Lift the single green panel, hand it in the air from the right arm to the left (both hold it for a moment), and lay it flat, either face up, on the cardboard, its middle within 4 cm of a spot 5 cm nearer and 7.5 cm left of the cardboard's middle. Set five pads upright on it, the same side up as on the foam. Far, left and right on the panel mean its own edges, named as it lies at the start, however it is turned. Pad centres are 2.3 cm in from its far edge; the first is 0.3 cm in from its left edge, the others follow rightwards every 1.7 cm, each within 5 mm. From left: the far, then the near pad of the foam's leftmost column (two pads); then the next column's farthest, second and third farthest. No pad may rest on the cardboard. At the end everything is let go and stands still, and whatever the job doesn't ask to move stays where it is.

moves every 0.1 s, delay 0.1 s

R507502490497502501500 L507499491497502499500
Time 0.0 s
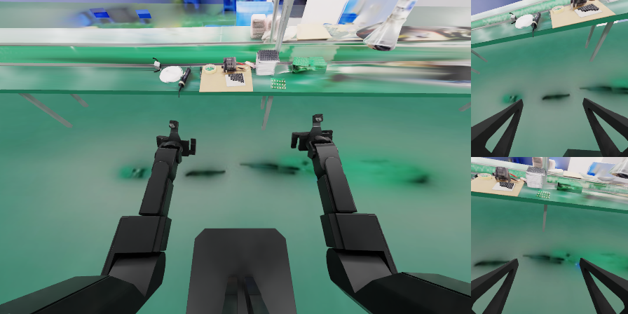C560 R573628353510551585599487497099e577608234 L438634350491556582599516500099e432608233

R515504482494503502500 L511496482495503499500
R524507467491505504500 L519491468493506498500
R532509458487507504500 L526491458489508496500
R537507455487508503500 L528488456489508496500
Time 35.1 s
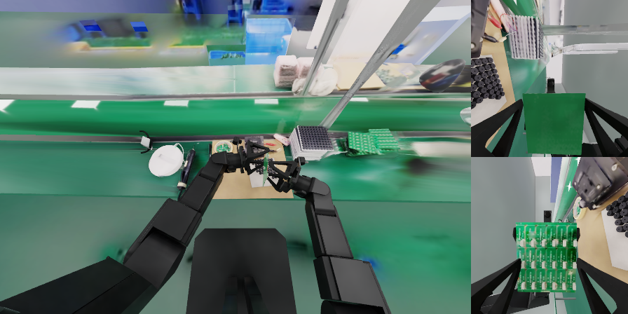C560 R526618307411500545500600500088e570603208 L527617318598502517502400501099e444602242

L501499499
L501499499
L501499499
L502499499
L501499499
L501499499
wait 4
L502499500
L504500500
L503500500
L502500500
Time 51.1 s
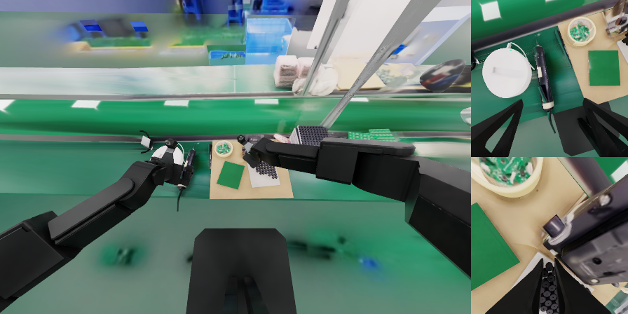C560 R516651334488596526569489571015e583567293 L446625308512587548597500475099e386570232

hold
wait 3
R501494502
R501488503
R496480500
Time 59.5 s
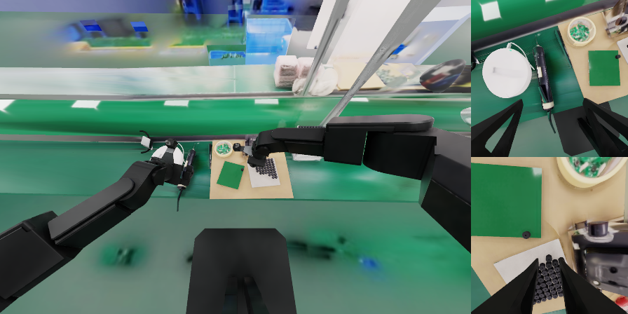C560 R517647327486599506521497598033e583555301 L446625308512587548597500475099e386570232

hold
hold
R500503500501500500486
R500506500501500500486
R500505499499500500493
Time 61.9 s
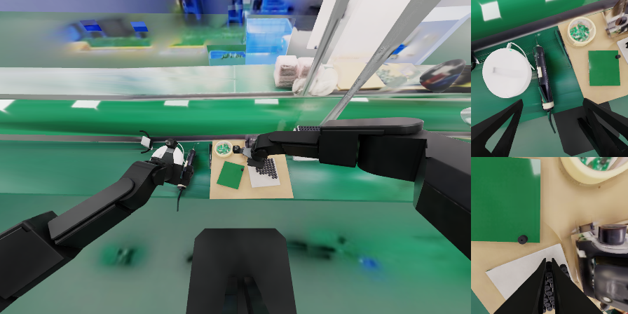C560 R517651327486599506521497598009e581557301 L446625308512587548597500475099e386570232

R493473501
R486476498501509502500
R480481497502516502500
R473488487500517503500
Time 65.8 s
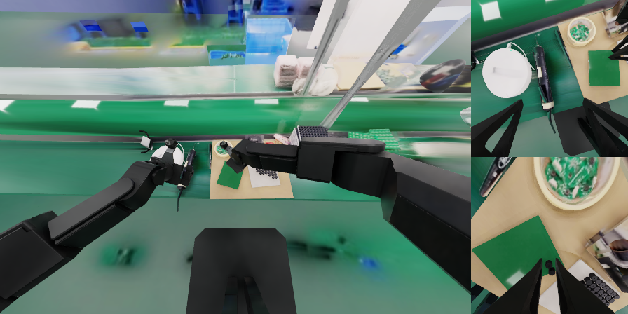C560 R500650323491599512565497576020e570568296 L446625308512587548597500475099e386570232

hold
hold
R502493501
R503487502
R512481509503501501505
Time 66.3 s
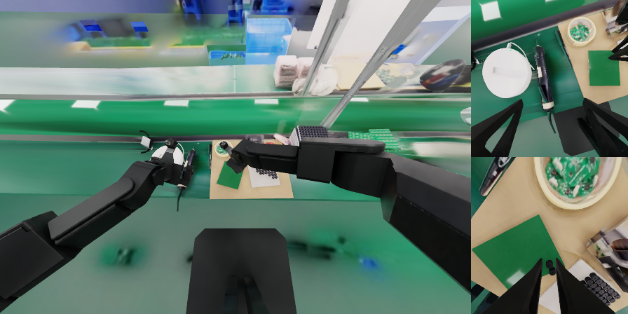C560 R500650323491599511565497576021e570568296 L446625308512587548597500475099e386570232

R523480514505502502505
R544484524509504502500
R553487530512506502500
R547491523509505501500
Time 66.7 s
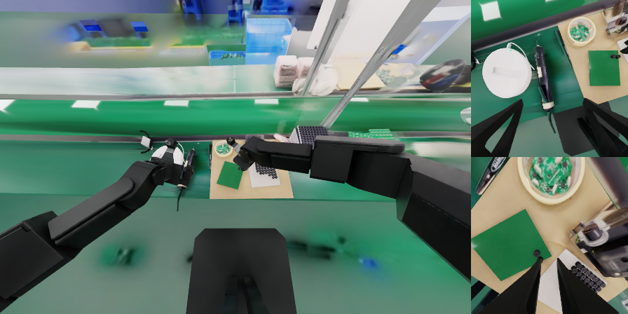C560 R506646325488598516567496574025e579566295 L446625308512587548597500475099e386570232

R533492517507503501500
R514499508504501501500
R502505502
R501507501
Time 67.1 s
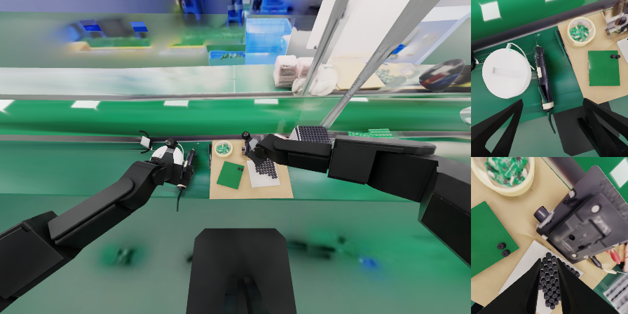C560 R520645333487596527571490570025e589564293 L446625308512587548597500475099e386570232

R501509499
R501507498
R501505499
R501503500
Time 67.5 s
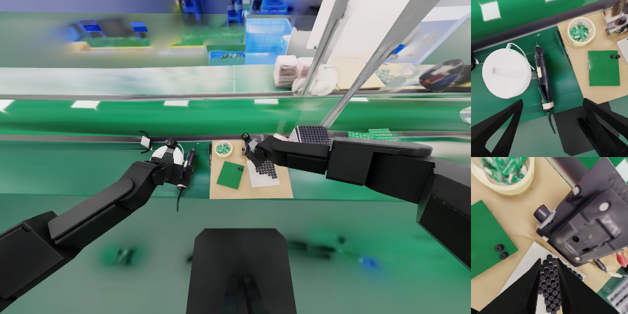C560 R520647333487595527571490569025e589565292 L446625308512587548597500475099e386570232

R501502499
R501502499
R501502499
R501502499
hold
R500504500500499499493
R500507501500499499493
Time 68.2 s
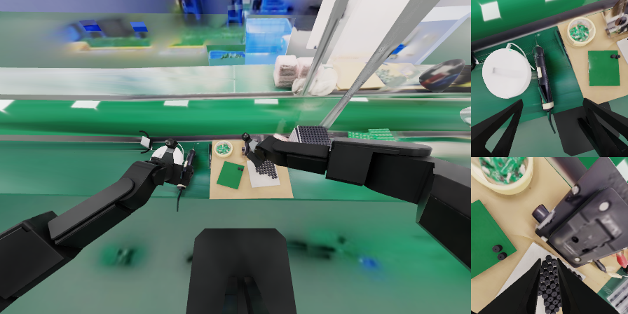C560 R520647333487595527571489569024e588565292 L446625308512587548597500475099e386570232

R500505500
R501504499
R501504499
R500506500
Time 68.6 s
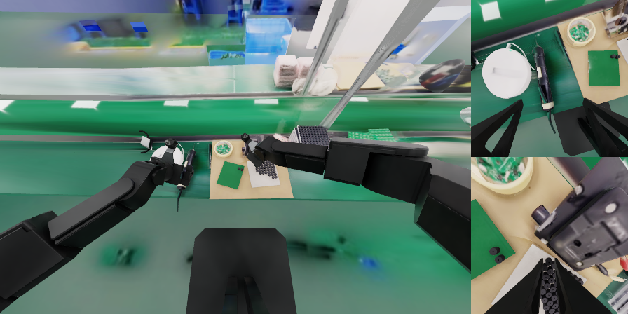C560 R520648334488595528571489570018e587566292 L446625308512587548597500475099e386570232

R499507500
R499507500
R501506500
R501505499
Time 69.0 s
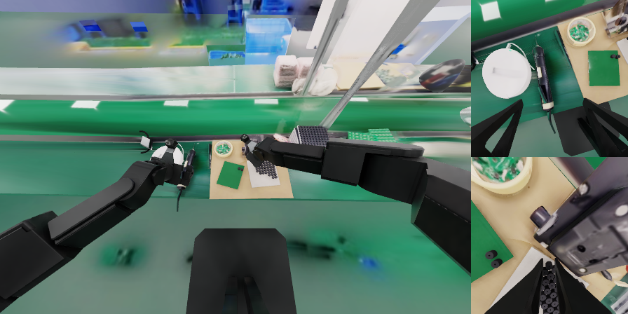C560 R519650334487595528571489570018e586566292 L446625308512587548597500475099e386570232

R501503498
R500502498
hold
hold
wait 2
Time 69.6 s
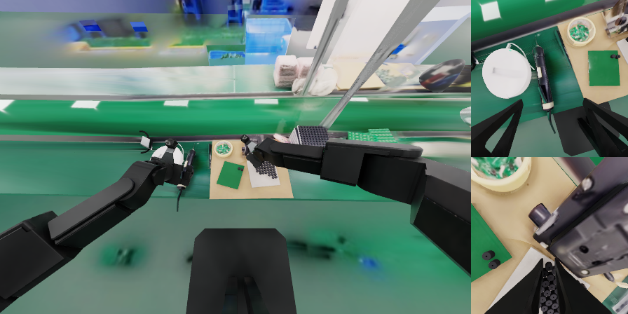C560 R520651334488595527571489570018e586567292 L446625308512587548597500475099e386570232

hold
hold
R500500500500500500491
R500500500500500500491
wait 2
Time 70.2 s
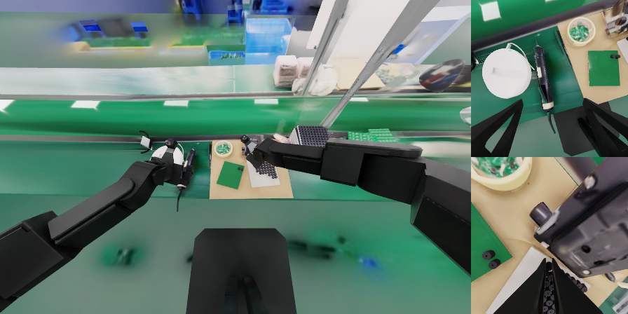C560 R520651334488595527571489570009e586567292 L446625308512587548597500475099e386570232

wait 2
R501494503
R501488505
R497480503
R493475500
R476479491502498502500
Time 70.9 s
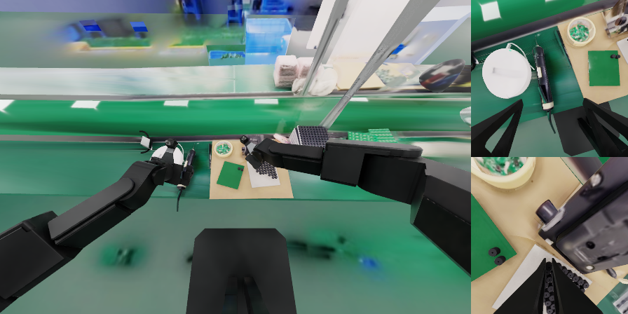C560 R518650332489596525571490570009e585567292 L446625308512587548597500475099e386570232

R464487482502497501500
R453494472500495501500
R444495467500494503500
R458498471500495502500
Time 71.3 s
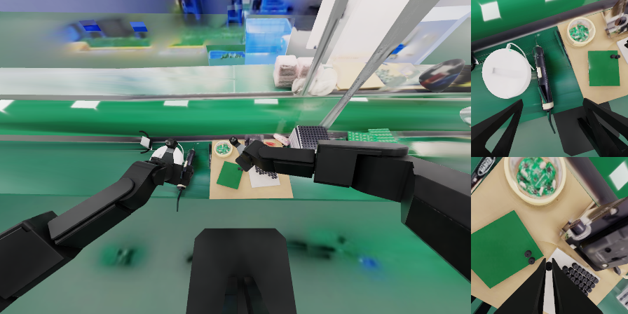C560 R506645326488595528569488571009e580568293 L446625308512587548597500475099e386570232

R473499479499496501500
R489500497
R496502510
R500504513
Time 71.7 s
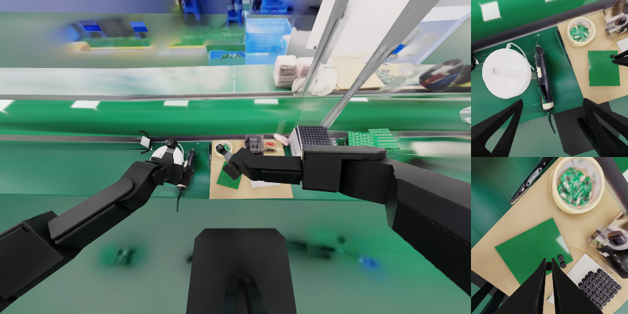C560 R496645318486595526566490574009e573571293 L446625308512587548597500475099e386570232

R503503513
R502500510
R500498509
R499496508
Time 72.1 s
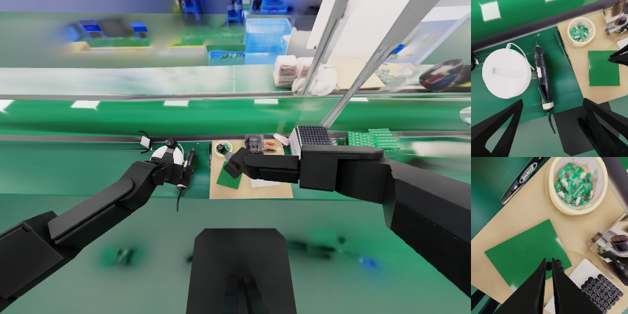C560 R497648321487596526566489575009e571571293 L446625308512587548597500475099e386570232

R499495507
R499495506
R499495506
R499495507
R499496505
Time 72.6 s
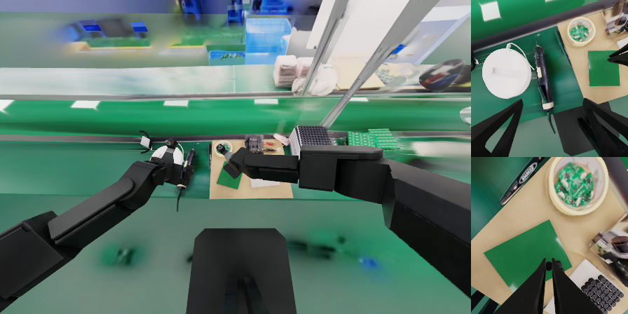C560 R496649321486596526566489575009e571571293 L446625308512587548597500475099e386570232

R500498503
R500498502
R500498502
R500498502
R500499502
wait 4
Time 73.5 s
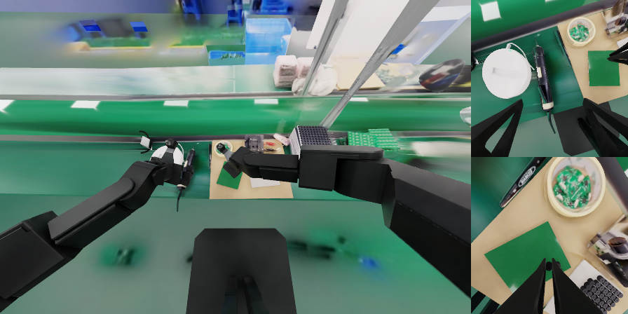C560 R496648322486596526566490574009e571571293 L446625308512587548597500475099e386570232

hold
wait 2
R500501502
R499503504
R499504507
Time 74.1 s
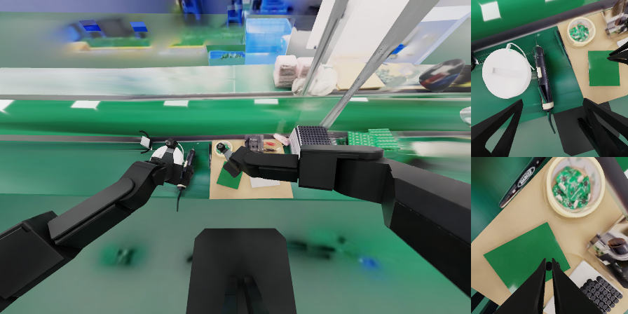C560 R496648322486596526566490574009e571571293 L446625308512587548597500475099e386570232

R500505506
R501505504
R501504502
R500502500
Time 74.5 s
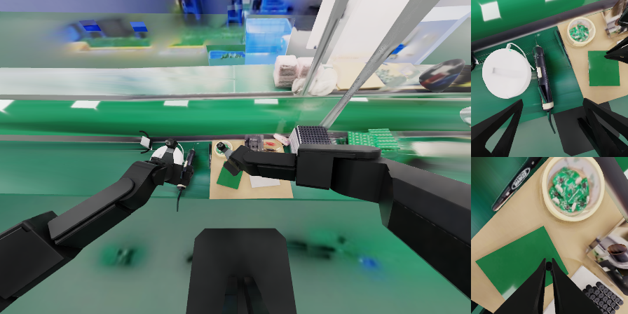C560 R496650324486596526566489574009e570571294 L446625308512587548597500475099e386570232

hold
hold
R499501498
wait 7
R500500500500500500513
R500500500500500499513
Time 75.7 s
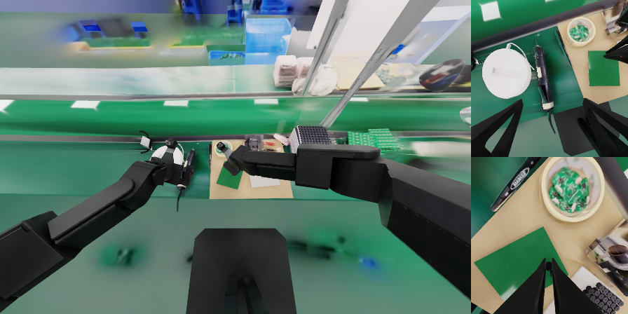C560 R496650324486596526566489574011e569571294 L446625308512587548597500475099e386570232

R500500500500500499508
hold
R502501500
R502501500
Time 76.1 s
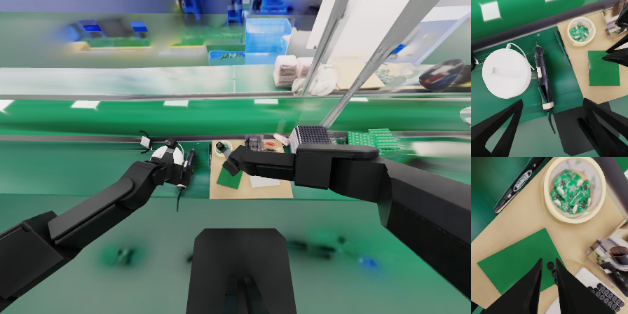C560 R495650324486595526566490574021e569571294 L446625308512587548597500475099e386570232

R503494500
R505487501
R515482505498500500507
R528480510496500499507
R551486519493502498508
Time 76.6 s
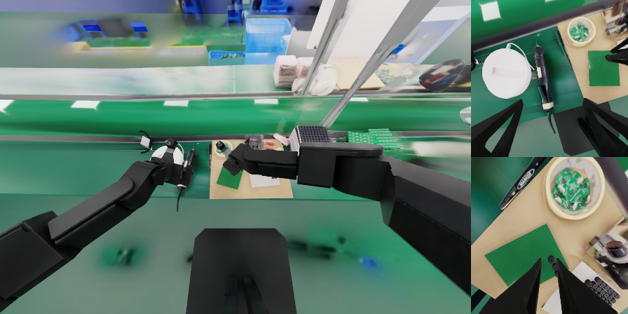C560 R496647323487596523566491575024e570570294 L446625308512587548597500475099e386570232

R561490521490502497505
R556492520493503496505
R542493519496503497500
R519502508498502499500
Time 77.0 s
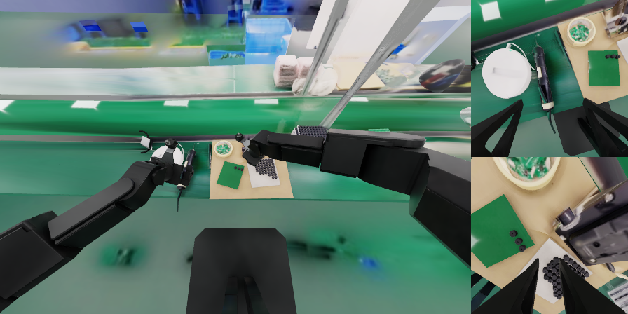C560 R517644329491599509566499575032e585562296 L446625308512587548597500475099e386570232

R506509503
R502510499
R500509498
R499509495
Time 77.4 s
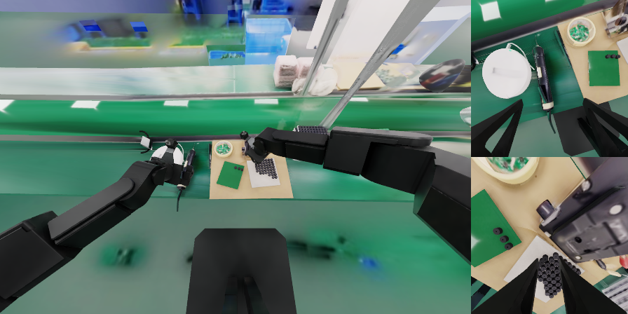C560 R521645331492599510568498574033e586561296 L446625308512587548597500475099e386570232

R499508495
R499505496
R499504496
R499503496
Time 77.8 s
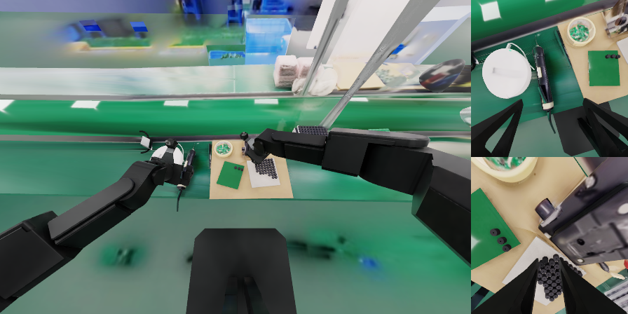C560 R521646331492599510568498573033e586562296 L446625308512587548597500475099e386570232

R499503496
R499503496
R499503496
R499502497
R500501498
hold
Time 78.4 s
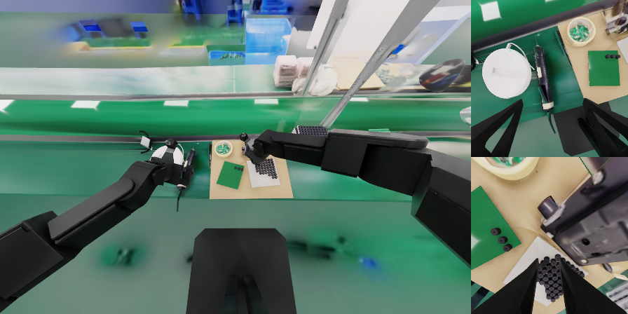C560 R520647331492599509568499574033e586562295 L446625308512587548597500475099e386570232

hold
R499502498500495500486
R497503497499491500486
R500503500500495499493
R502502504
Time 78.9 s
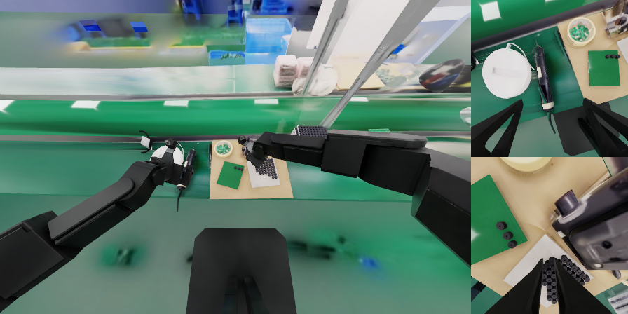C560 R519649328491599507561500579018e585562296 L446625308512587548597500475099e386570232

R501502503
R501501505
R500503504
R501504504
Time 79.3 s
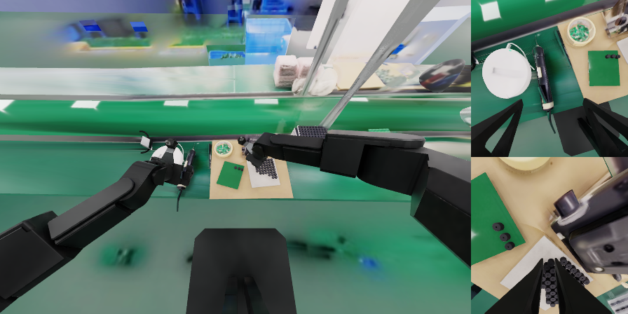C560 R519650329491599508561499579018e584562296 L446625308512587548597500475099e386570232

R501505502
R501506501
R502504500
R504502499
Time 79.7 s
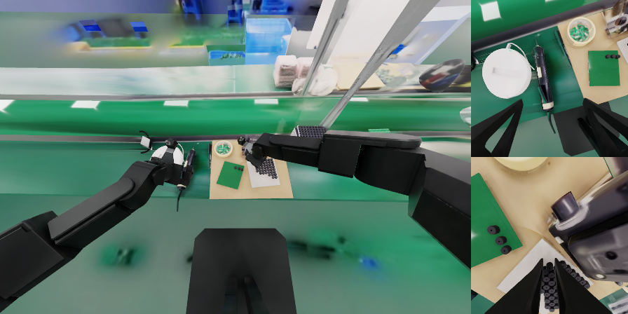C560 R519651329491599509561499579018e583563296 L446625308512587548597500475099e386570232

R505500500
R505500500
R504500500
R504500500
R504500500
R504500500
R504500500
R502500500
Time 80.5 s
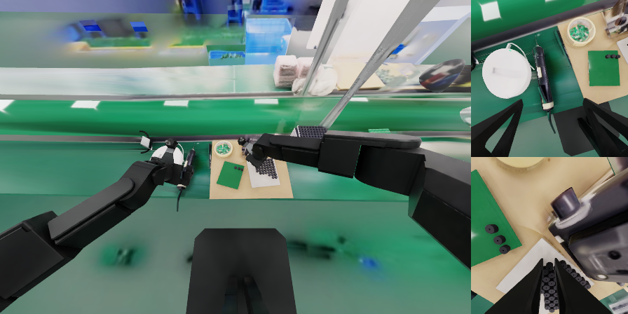C560 R520652329492599509561498579018e583563296 L446625308512587548597500475099e386570232

hold
hold
hold
R500500500500500500491
R500500500500500500491
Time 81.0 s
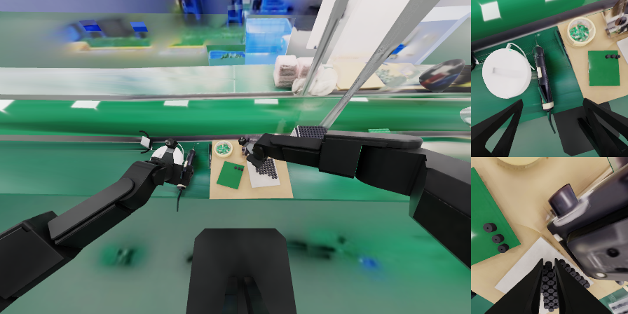C560 R520652329492599509561498579016e584563296 L446625308512587548597500475099e386570232

R500500500500500500495
hold
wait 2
R499494502
R498488503
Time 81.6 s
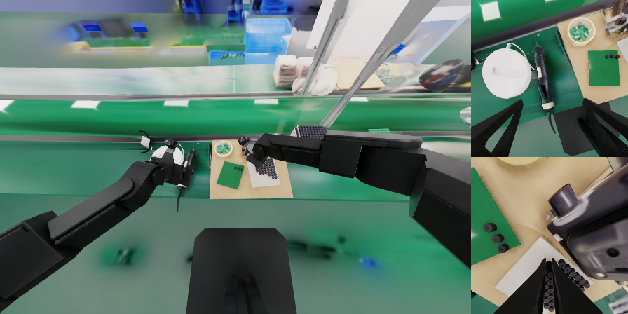C560 R520652329492599509561498579009e584563296 L446625308512587548597500475099e386570232

R494481503
R491477501
R470481497
R452488492502501502500
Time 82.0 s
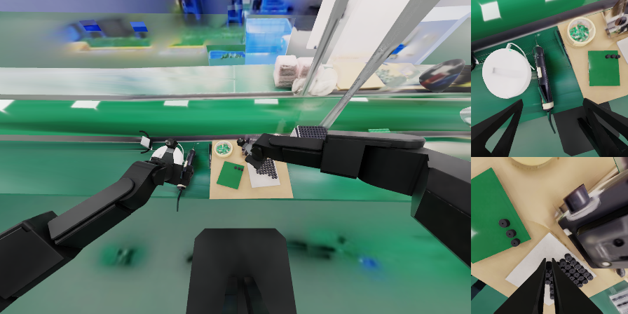C560 R519648326494600507562499578009e583563296 L446625308512587548597500475099e386570232

R437492487501501503500
R432493482500499504500
R450497484
R467499490499501500500
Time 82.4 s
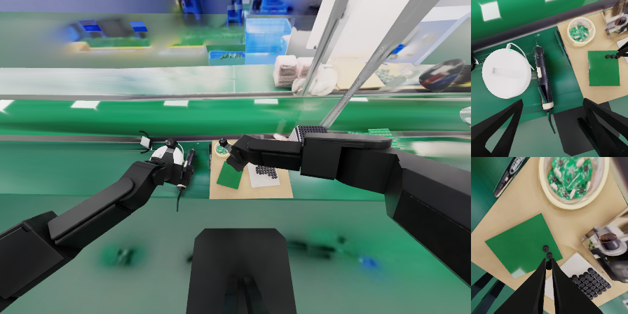C560 R498645321491599509563499577009e571566297 L446625308512587548597500475099e386570232

R484502503
R495506511
R499506512
R499504511
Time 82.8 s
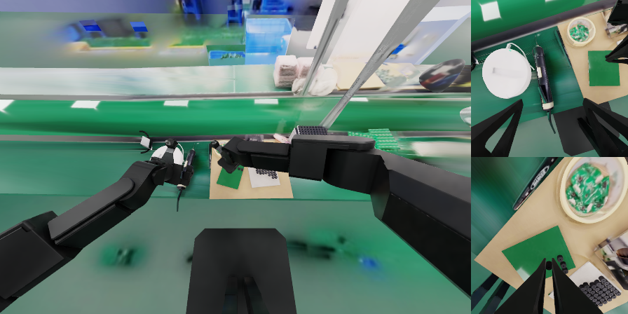C560 R493646321492599508564499577009e565567297 L446625308512587548597500475099e386570232

R496501508
R495500506
R495498505
R495498504
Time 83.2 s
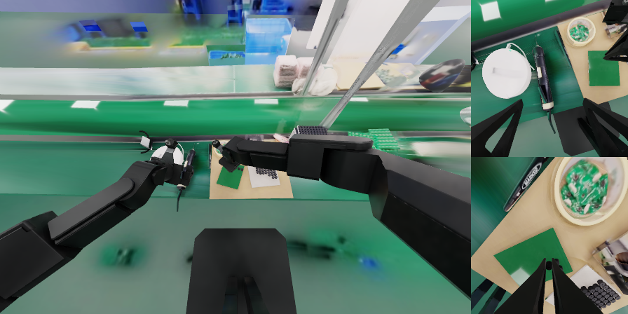C560 R493648323492599508564498577009e564567297 L446625308512587548597500475099e386570232

R495497504
R495497504
R495497503
R495497504
R496497503
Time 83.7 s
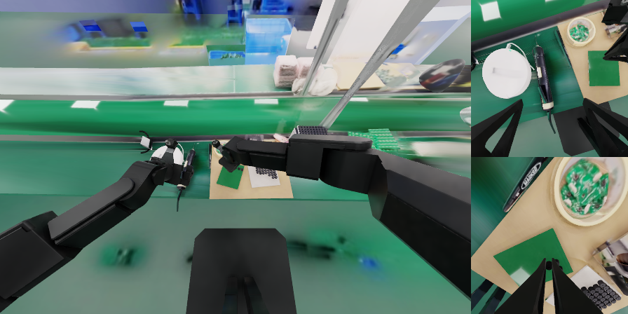C560 R493648323492599508564499577009e563567297 L446625308512587548597500475099e386570232

R498498502
R499498502
hold
R500502502
R499505503
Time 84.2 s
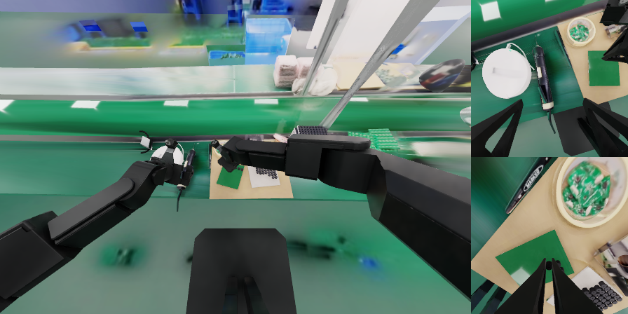C560 R492648323492599508564499577009e563567297 L446625308512587548597500475099e386570232

R500507503
R500504502
R501503503
R500504504
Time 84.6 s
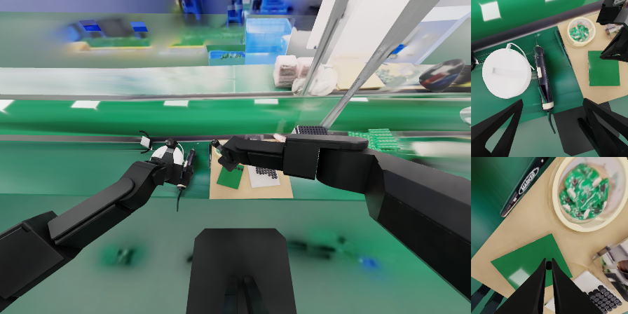C560 R492649324492599509564499577009e562567297 L446625308512587548597500475099e386570232

R500503503
hold
hold
hold
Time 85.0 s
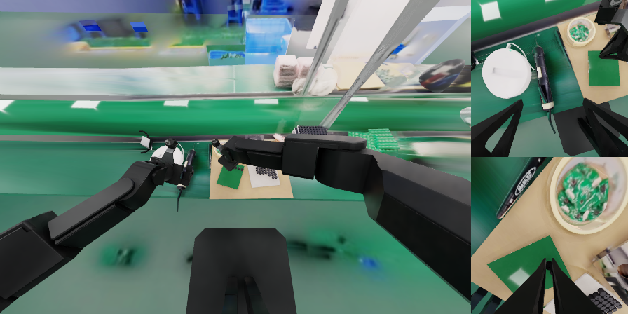C560 R492650325492599509564498577009e561567297 L446625308512587548597500475099e386570232

R500500500500500501513
R500500500500500501513
R501500499500500500508
hold
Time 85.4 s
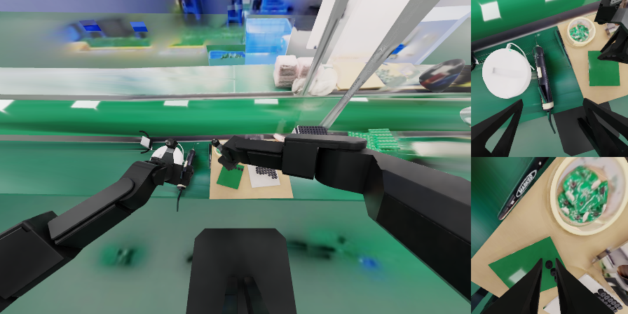C560 R492650325491599509564499577021e561567297 L446625308512587548597500475099e386570232

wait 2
R502495500
R503489502
R510483503500499500506
R519482504501499500506
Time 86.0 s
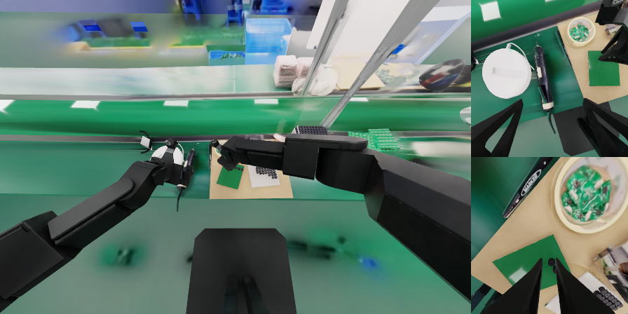C560 R492649324491599507564500577022e563567297 L446625308512587548597500475099e386570232

R536484509502499500506
R546488509
R552491507501499500505
R551492506
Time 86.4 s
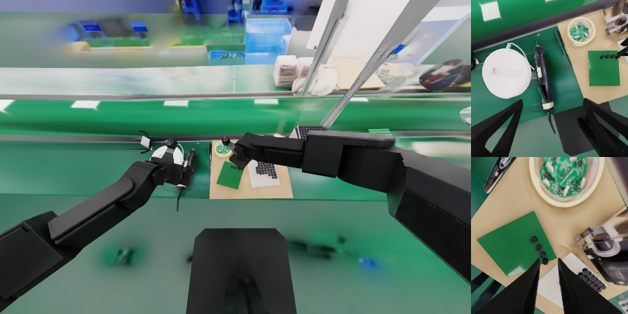C560 R503646325492599507563499578028e574565297 L446625308512587548597500475099e386570232

R537491507501498501500
R527491507
R512498504
R502505500
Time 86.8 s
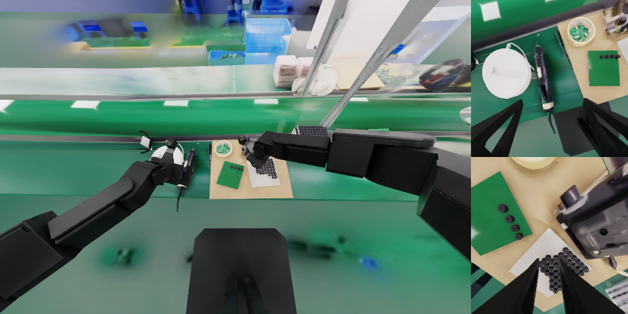C560 R520645326492599507561500579031e588561295 L446625308512587548597500475099e386570232

R500508499
R501508500
R502508499
R500508497
